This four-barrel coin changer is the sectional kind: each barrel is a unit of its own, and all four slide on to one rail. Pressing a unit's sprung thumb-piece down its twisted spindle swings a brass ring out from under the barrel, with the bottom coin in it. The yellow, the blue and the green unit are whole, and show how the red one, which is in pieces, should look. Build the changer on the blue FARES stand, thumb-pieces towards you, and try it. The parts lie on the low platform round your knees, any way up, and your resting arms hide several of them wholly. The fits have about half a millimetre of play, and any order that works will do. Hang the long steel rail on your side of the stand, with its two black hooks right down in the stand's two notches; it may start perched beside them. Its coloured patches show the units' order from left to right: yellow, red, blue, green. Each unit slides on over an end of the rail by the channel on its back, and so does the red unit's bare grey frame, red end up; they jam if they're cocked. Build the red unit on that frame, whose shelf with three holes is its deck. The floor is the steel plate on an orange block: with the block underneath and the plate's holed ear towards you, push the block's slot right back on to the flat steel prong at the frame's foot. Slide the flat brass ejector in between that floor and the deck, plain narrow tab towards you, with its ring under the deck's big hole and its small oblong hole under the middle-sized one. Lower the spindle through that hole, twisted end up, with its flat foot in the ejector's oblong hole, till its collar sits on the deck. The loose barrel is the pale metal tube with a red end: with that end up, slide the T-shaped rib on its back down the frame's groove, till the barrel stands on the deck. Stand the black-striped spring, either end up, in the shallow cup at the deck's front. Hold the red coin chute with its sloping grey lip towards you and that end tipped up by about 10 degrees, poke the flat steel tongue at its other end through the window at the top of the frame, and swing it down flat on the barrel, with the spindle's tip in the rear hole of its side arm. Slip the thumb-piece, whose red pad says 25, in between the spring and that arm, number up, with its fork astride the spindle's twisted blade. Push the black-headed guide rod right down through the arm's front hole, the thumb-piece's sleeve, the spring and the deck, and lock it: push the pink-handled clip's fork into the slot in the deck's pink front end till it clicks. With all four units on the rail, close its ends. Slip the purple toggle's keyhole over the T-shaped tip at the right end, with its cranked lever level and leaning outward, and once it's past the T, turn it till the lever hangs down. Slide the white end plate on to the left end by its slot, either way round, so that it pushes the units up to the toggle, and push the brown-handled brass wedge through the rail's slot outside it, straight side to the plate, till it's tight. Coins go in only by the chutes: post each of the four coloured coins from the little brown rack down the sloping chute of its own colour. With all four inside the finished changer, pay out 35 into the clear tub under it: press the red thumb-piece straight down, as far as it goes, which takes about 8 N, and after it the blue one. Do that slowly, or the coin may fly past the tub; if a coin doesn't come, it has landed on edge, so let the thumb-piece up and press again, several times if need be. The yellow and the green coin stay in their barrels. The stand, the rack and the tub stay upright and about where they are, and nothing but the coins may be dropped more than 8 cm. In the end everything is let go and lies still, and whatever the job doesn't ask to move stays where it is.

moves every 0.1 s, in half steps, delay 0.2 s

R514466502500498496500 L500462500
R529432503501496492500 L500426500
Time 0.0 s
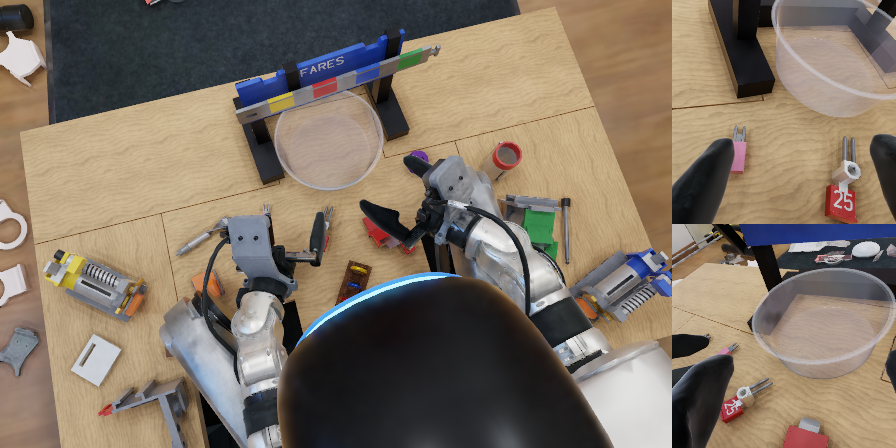C577 R516665303426533558566526570085e569634237 L482680295515544588597477495084e488643213

R553432509502494486485 L485418494499498502485
R567452510501492481485 L473434487499496502485
R577470512500492478492 L463450480497494503492
R555480509499496487500 L472466484
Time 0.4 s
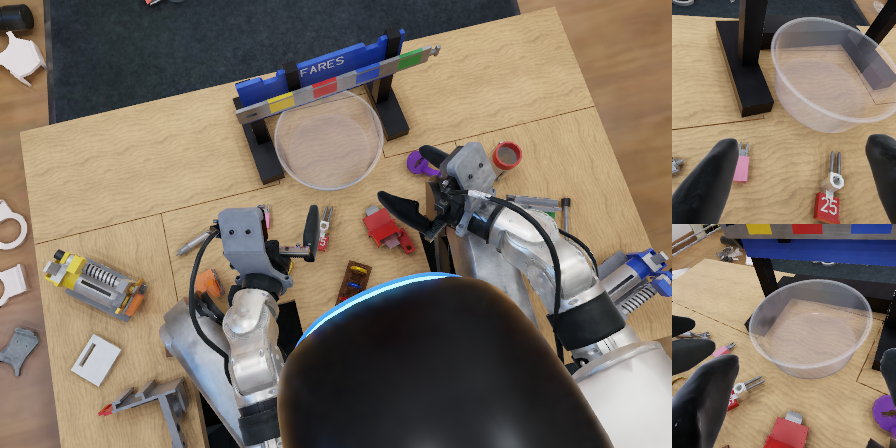C577 R524656304427540555565518573072e575631238 L480668294513545589598478496072e487643211

R555484509497500486500 L461478480498492504500
R567488510492502482500 L445486471498490506500
R580486511490502477500 L430484465499488508500
R581490509487506479500 L430478460499490508500
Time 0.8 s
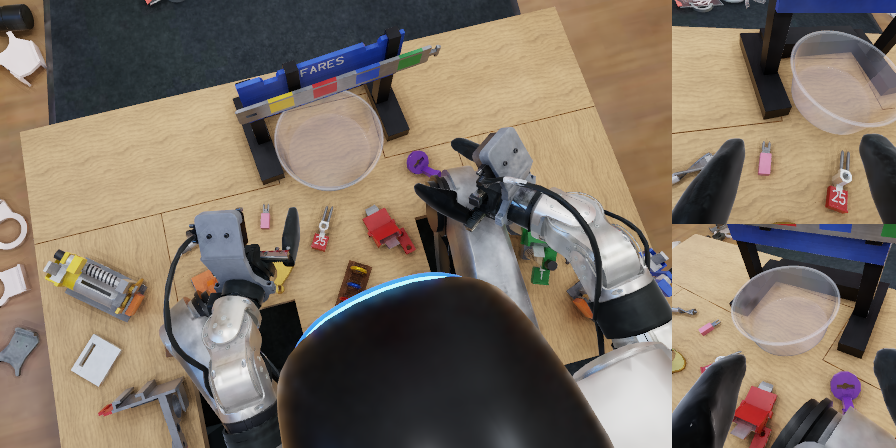C577 R535654305430549552565512575071e582625240 L472664290507547588598482501071e485642209

R579496507484512481500 L431476459496490509500
R578500506484516481500 L431476457496490509500
R578498506482518482500 L435484452493492508500
R578496504482518482500 L436490446488492508500
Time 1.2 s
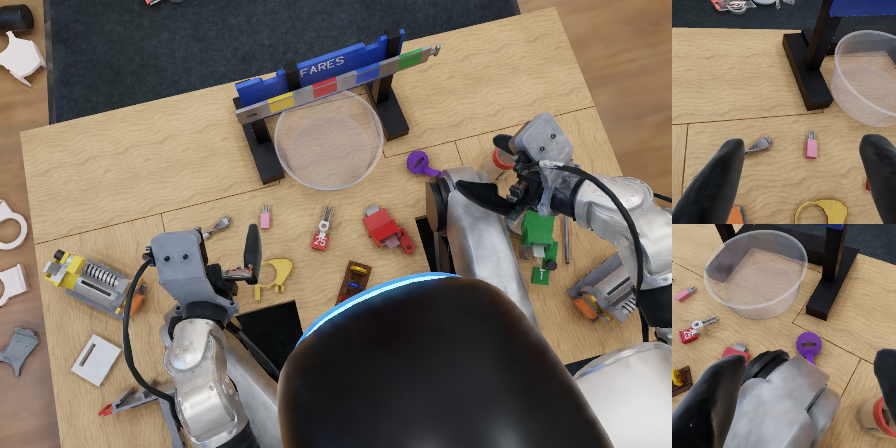C577 R549654306441564549570511571071e588619242 L459660282498549587599489508071e480641204

R578496504481520484500 L437492444486492507500
R575492501481520484500 L441498439483492504500
R576488499481520484500 L442506435480492501500
R575486496481520484500 L443508433478492500500
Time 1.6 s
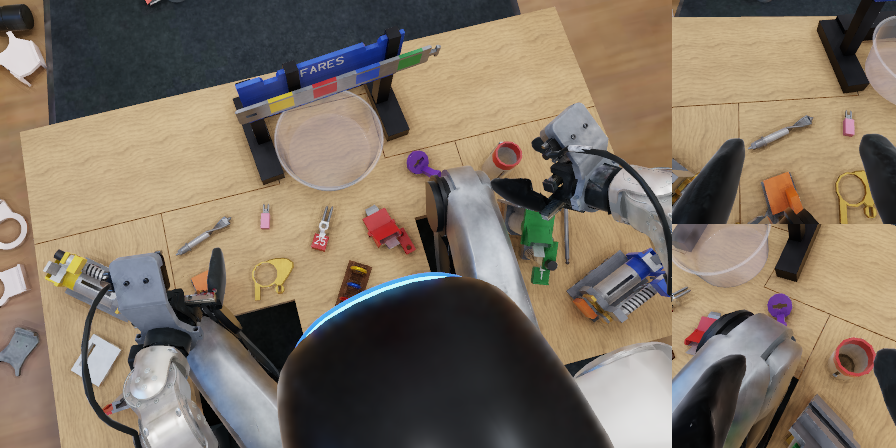C577 R559654305451574546576511564071e591615243 L450660274494556583599494512071e475639200

R572480493483522484500 L444506430479492498500
R568476491482522486500 L446504426477490497500
R567472490482520486500 L446504426476490496500
R545478497489514491500 L446494426474490496500
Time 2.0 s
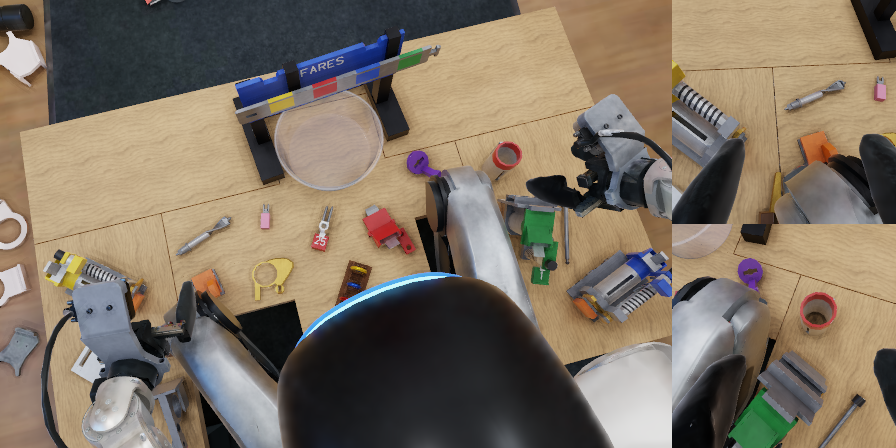C577 R571652303463584540583511554071e594610245 L441661263491566575599495515071e470635195

R525484502495510496500 L446486426474490494500
R513490505501506498500 L451482430476490495500
R512490507 L463488448484490496500
R511490509 L471480460487492495500
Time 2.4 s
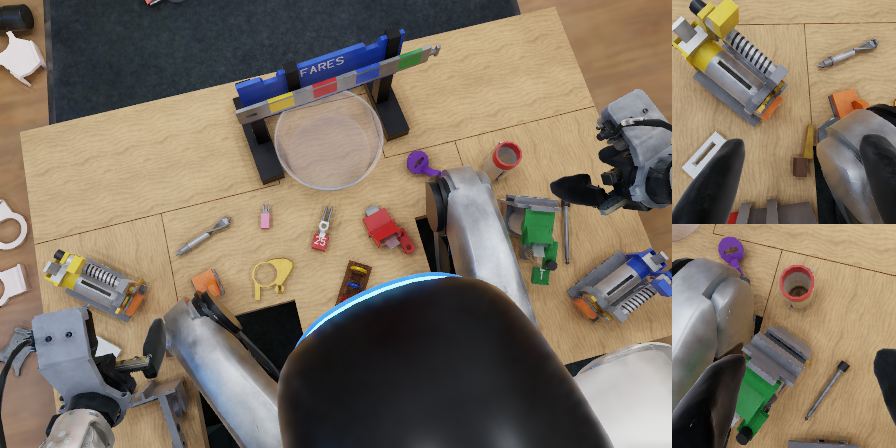C577 R575650301468587536586511550071e595607245 L433659251491577563598496519071e464630191

R510490508 L475474466489494495500
R510490508 L474470468488494497500
R510490508 L479476472491494496500
R510490508 L479478476491494496500
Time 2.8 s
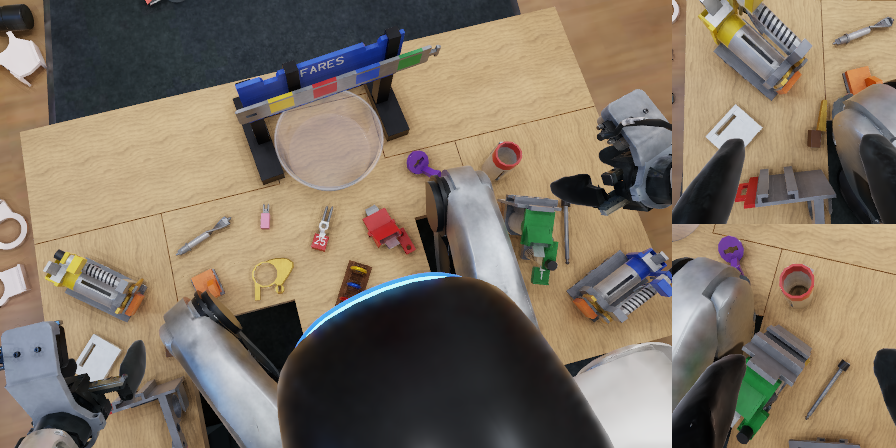C577 R575650301468587536586511550071e595607245 L431656246493582557598495520071e460625190

R510488508 L480480479493494497500
R508492507 L482482480494494500500
R507494505 L482482480494494500500
R507494505 L482482482496496500500
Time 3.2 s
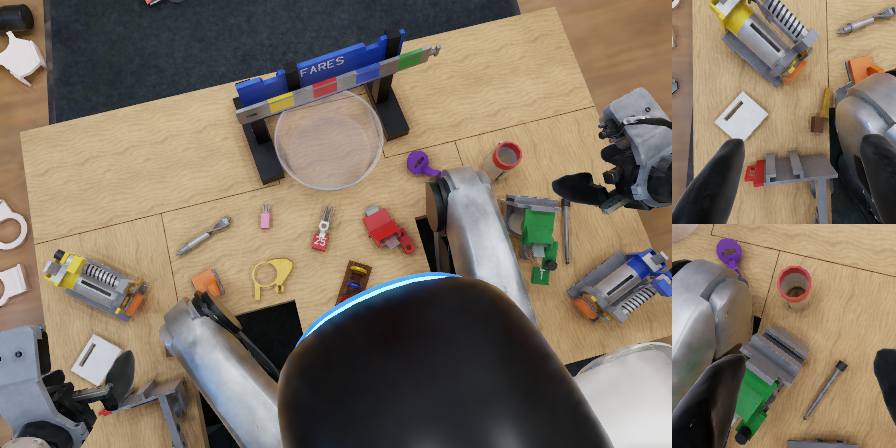C577 R575650302468587537586510549071e595607246 L429654243494585553598493521071e457621189

R507494505 L481482484496496500500
R507494505 L483486489
R507494505 L485488494
R507494505 L488492493500494500500
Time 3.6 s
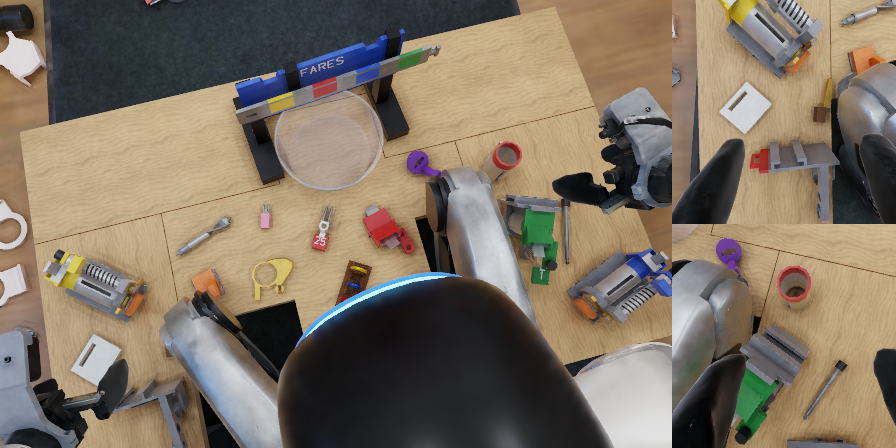C577 R575650302468587537586510549071e595607246 L428652241495586550598493520071e456619189

R507494505 L487492495501494503500
R507494505 L487490495501494503500
R507494505 L487490495501494503500
R505496504 L486490497
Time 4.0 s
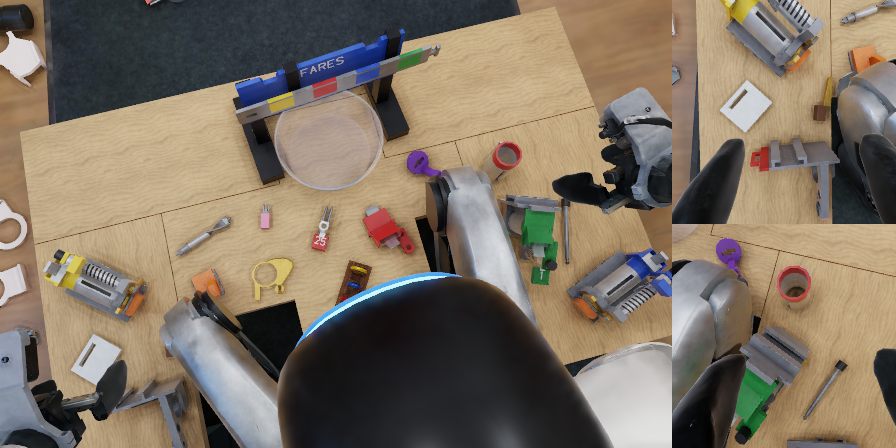C577 R575649302468587538587510549071e595607246 L428652241496587550597492521071e455619189

R504498502 L486490497
Re504490500 L488490497
Re504490500 L487490495
L487490495
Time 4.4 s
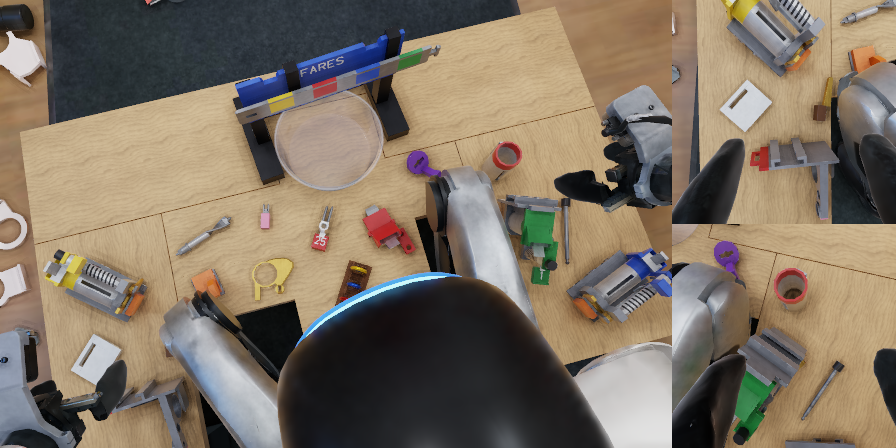C577 R576649302469587538587510548071e595606246 L428652241496587550597492521071e455619189

L486490497
L486492497
L486492497
L489492495
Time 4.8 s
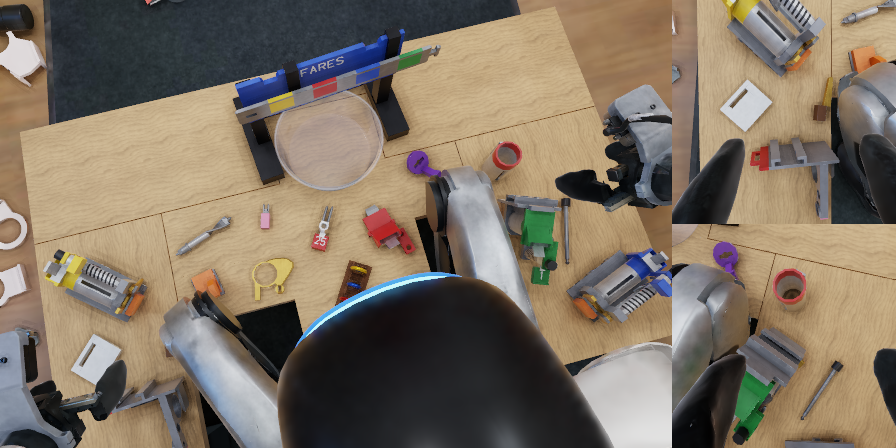C577 R576649302469587538587510548071e595605245 L428652241496587550597492522071e455619189

L489490495
L489490495
L489492495
L486490497
L488490497
L489492495
L486492497
L488490497
L489490495
L489492495
L487492495
L487492495
L487490495
L487492495
L487492495
R503518519507498488485 L487492495
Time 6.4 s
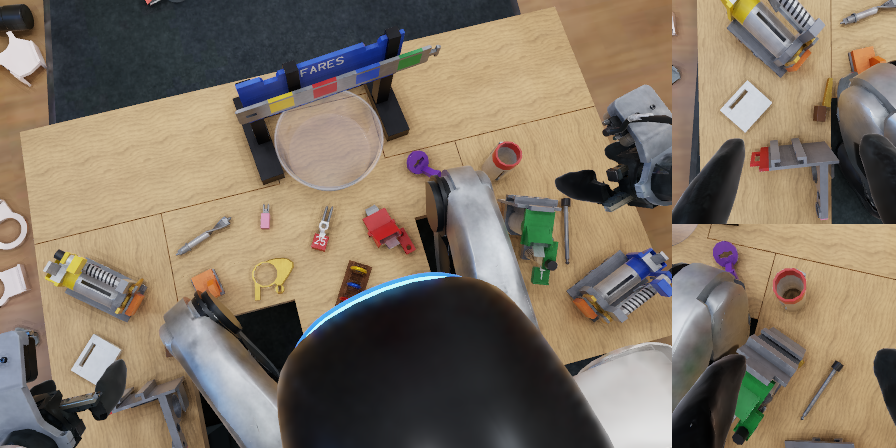C577 R576649302469587538587510548071e595606246 L428652241496586550597492522071e455619189

R505538536517496475485 L487492495
R497544549524492467492 L487492495
R493544549525490465500 L489494495
R480532548528486468500 L493496497
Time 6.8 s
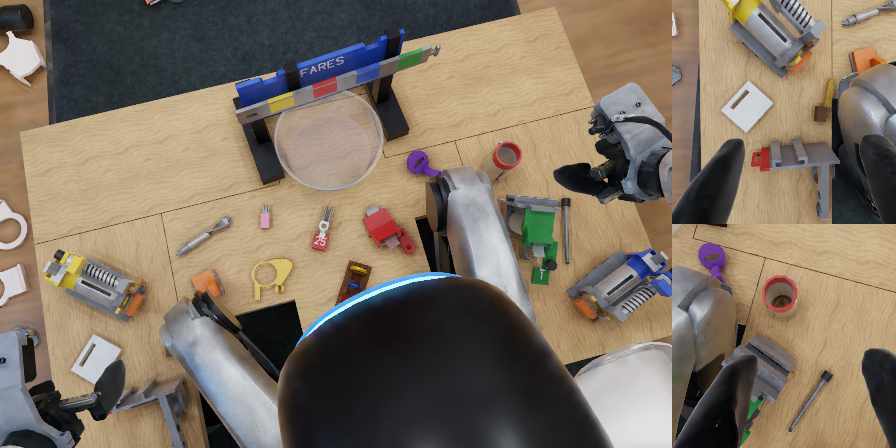C577 R576654307477587544586497551057e594608248 L427651241495586550597493522071e455619189

R471526549529484471500 L496498498
R461516547530482473500
R452506549532480474500
R445500545533478477500
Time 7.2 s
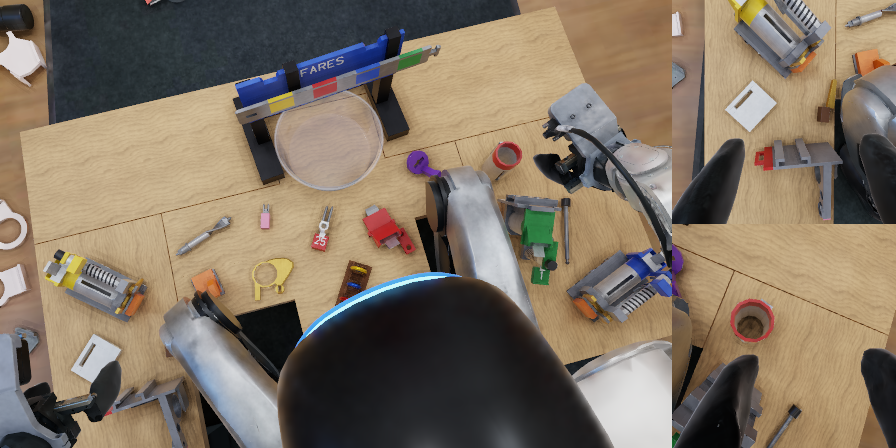C577 R571659317489580559578470555057e590614252 L427651241494586550597493523071e455619189

R439494544534478479500
R432488539536476480500
R428482540537476483500
R427482535537478483500
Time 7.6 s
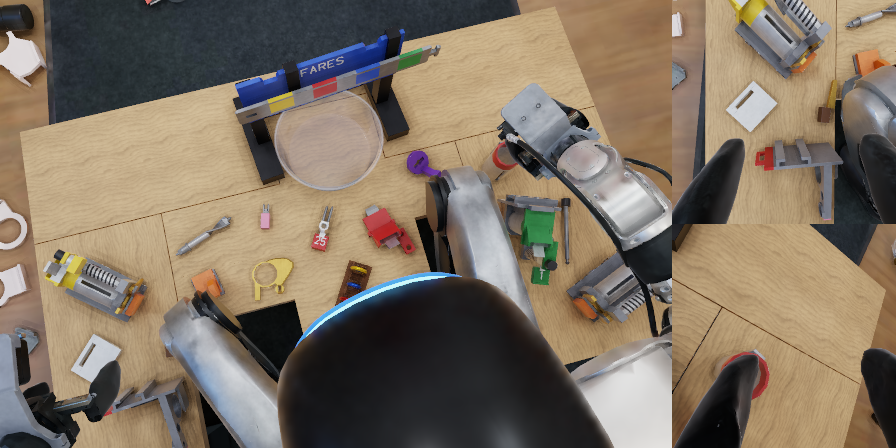C577 R562658324490570571567452556057e586617255 L427651241494586550597493523071e455619189

R426480532537478483500
R428480527535478482500
R426478522537478483500
R428482518535478482500
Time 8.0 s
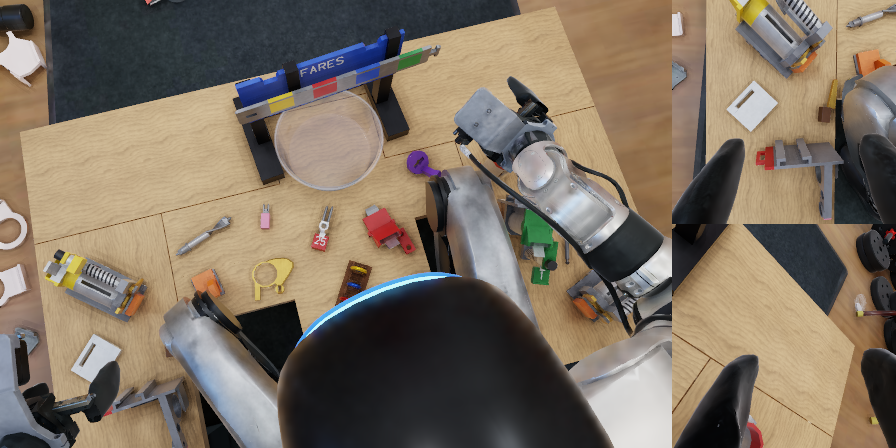C577 R550656330487555583554434552057e582621259 L427651241494586550597493523071e455618189

R433486516536478480500
R436488513535478478500
R434488508535476478500
R432488502534474479500
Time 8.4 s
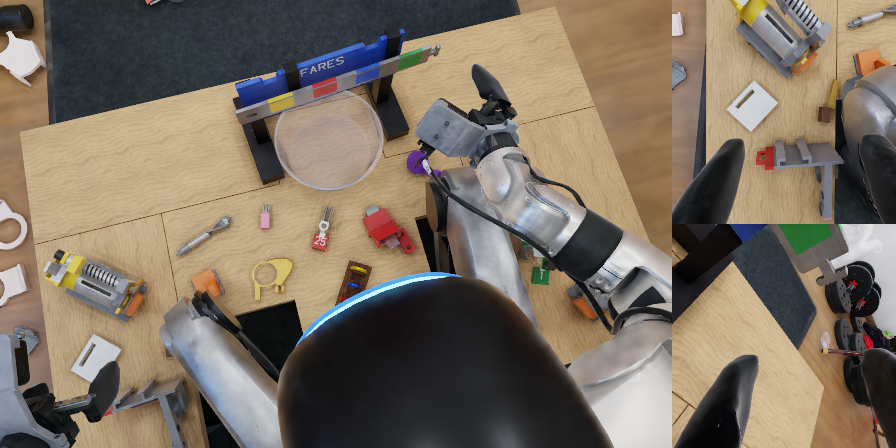C577 R539654333482537591537417541057e576623262 L427651241494586550597493523071e455618189

R431490500534474479500
R427490494534472481500
R425488489534470481500
R425486482533468483500
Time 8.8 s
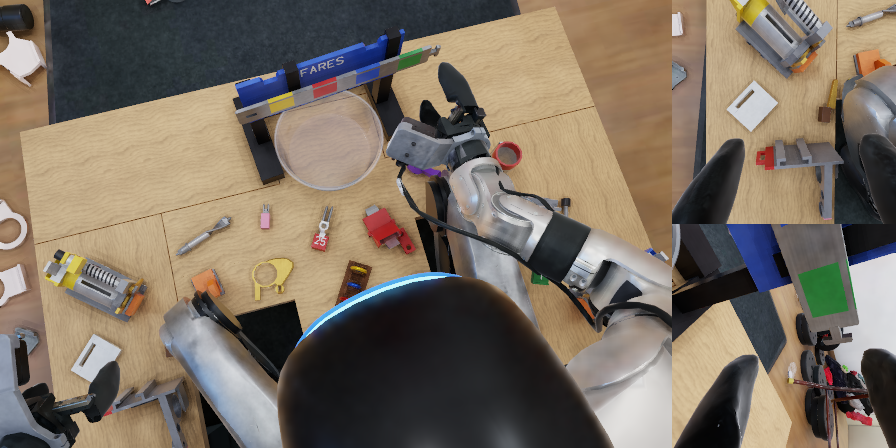C577 R531653333474524594523407530057e573625264 L427651241494586550597493523071e455618189

R422486479532468485500
R424486475529468486500
R433488475526472489500
R443488477523474492500
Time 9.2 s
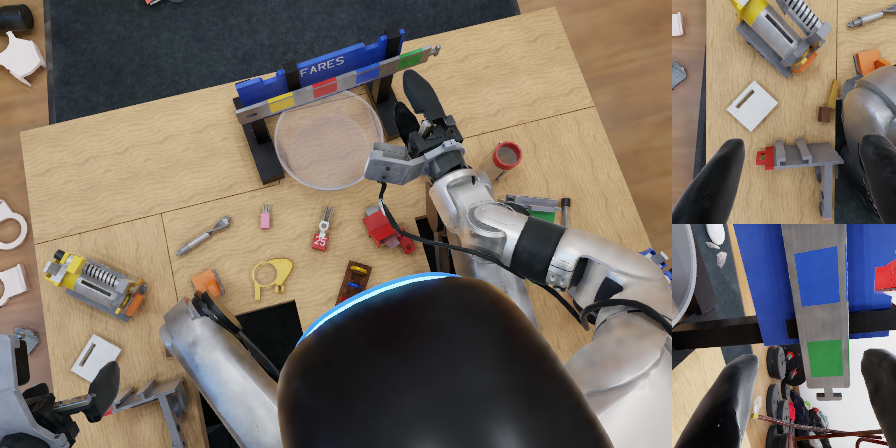C577 R519652330459510590508401514057e569626265 L427651241494586550597493523071e455618189

R459490485514482497500
R462490487512484498500
R463490485511486500500
R461488484512486498500
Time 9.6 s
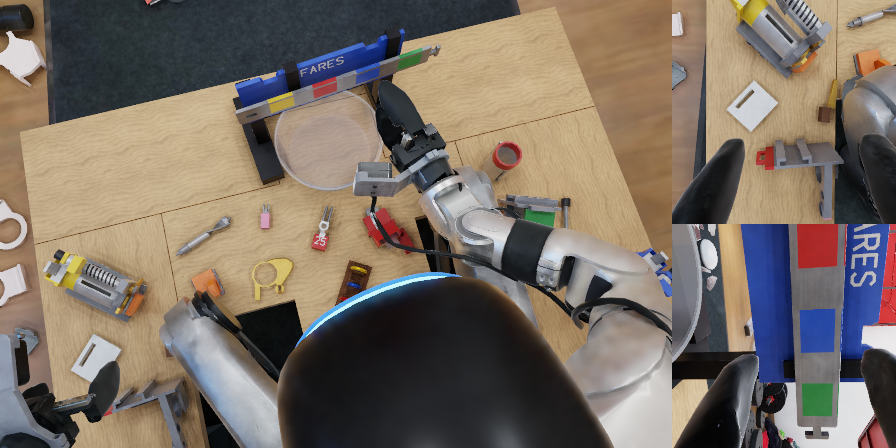C577 R515652328452505587503400508057e567626266 L427651241494586550597493523071e455618189

R465488486510486497500
R467488486509486499500
R467490486509488499500
R469490487511488500500
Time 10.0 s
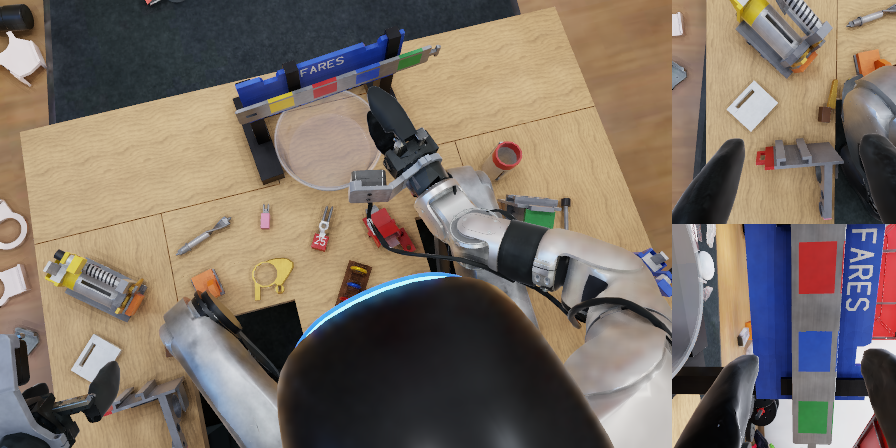C577 R511652326446502584501400503057e566626266 L427651241494586550597493523071e455618189

R470490488508490501500
R477490493506492502500
R479488494504494502500
R481488494504494502500
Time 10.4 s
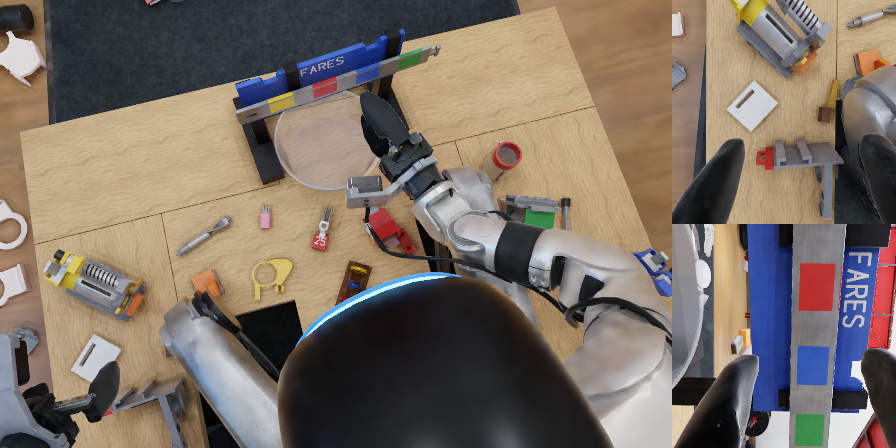C577 R510652325444501583499400500057e565627266 L427651241494586550597493523071e455618189

R481488494503496503500
R482488497
R482488497
R483488495
R484488498
R484488498
R484488498
R484488498
R484488498
R484488498
R484488498
R486492497
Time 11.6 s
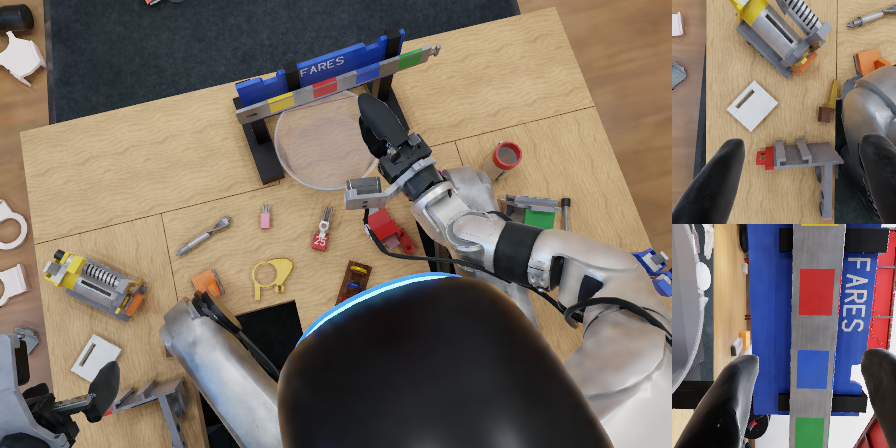C577 R509652325443500582500400500057e565627266 L427651241494586550597493523071e455618189

R491494496
R494496498
R496496498
R496498498
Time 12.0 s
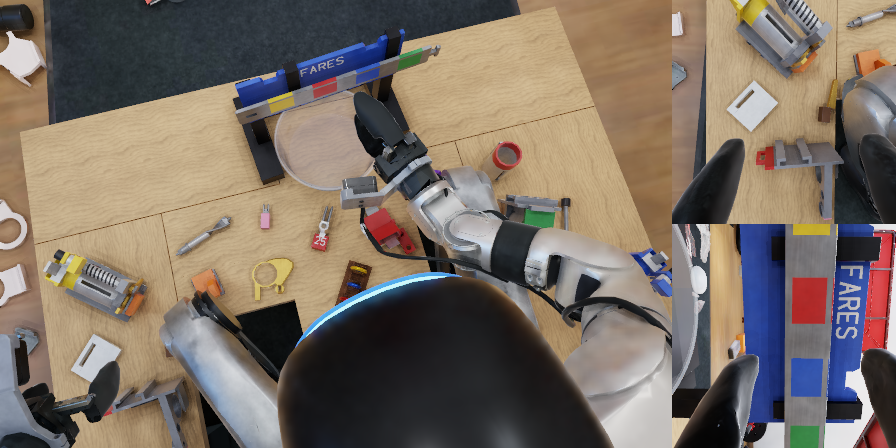C577 R507651325442499582501400499057e564627267 L427651241494586550597493523071e455618189

R496498498
R496498498
R496498498
R496498498
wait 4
R491496511
R484494519
R484496524
R495504517
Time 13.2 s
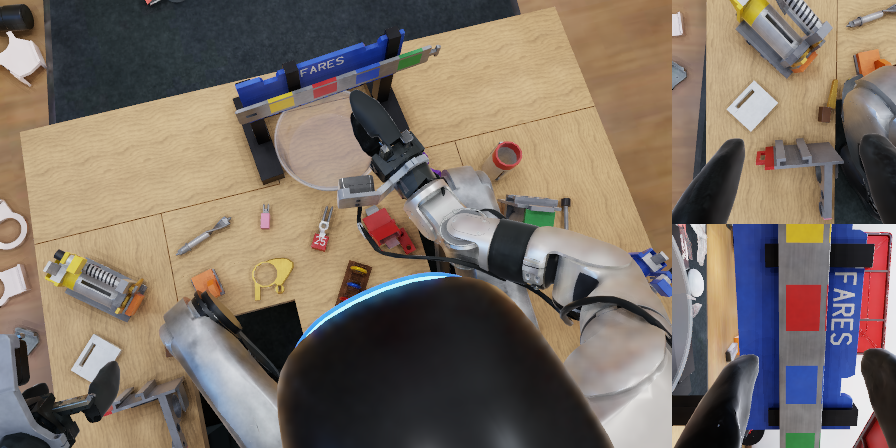C577 R504649326441497581501400498057e563626268 L427651241494586550597493523071e455618189

R498504516
R498504516
R494502519
R500504515
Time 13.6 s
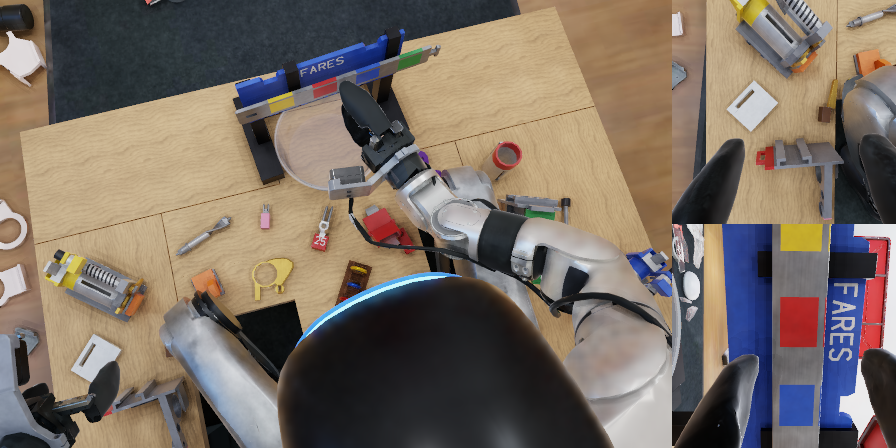C577 R502649329441498581501400497057e560626269 L427651241494586550597493523071e455618189

R500504515
R498504514
R497502518
R501502513
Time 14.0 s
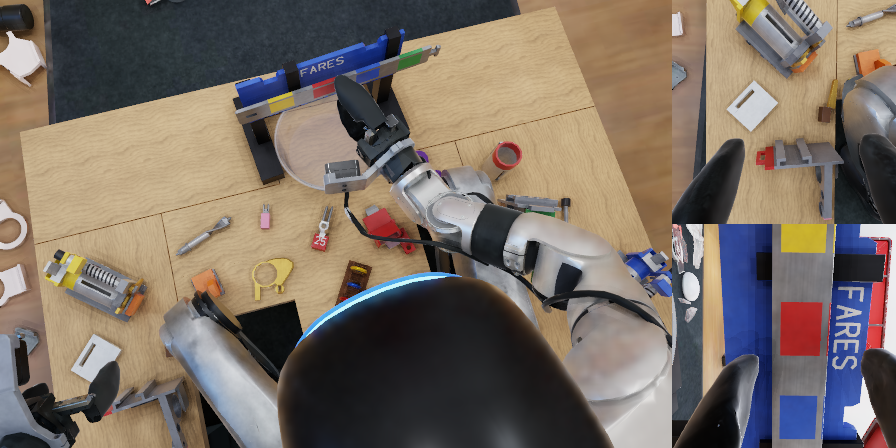C577 R501649330441498581500400497057e559626270 L427651241494586550597493523071e455618189

R505502509
R505502504
R505502504
R505502504
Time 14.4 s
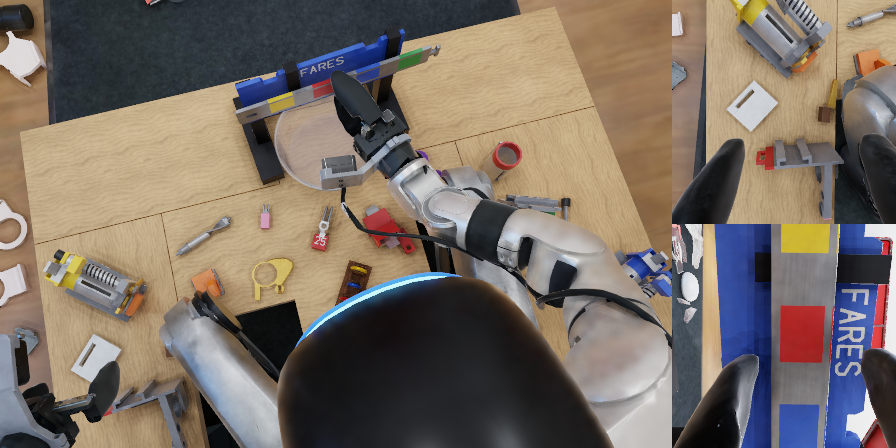C577 R501649331441498581500400498057e557626271 L427651241494586550597493523071e455618189

R504502506
R505502504
R505502504
R505500504
R505500504
R505500504
R504502506
R505502504
R507502505
R505500504
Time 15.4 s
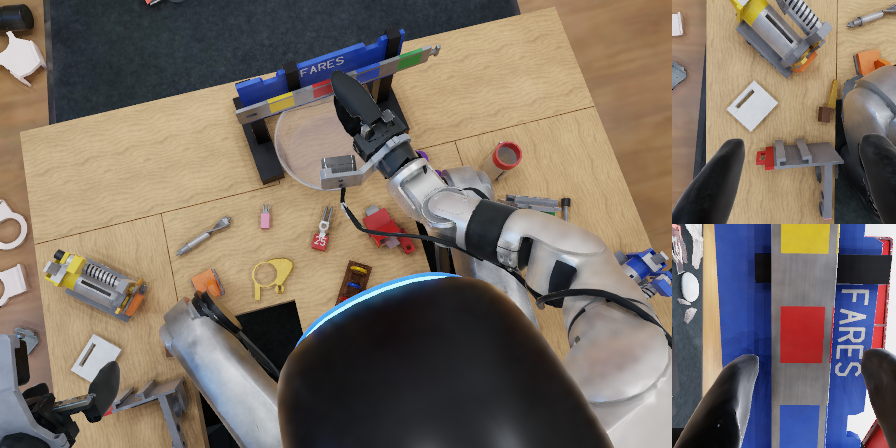C577 R501649331441498581500400498057e557626271 L427651241494586550597493523071e455618189

R503500503
R503500503
R503500503
R503500503
R503500503
R505500504
R505500504
R503500503
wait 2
R505500504
R507502505
R505502504498500499460
R505502504498500499460
R503500503500500500460
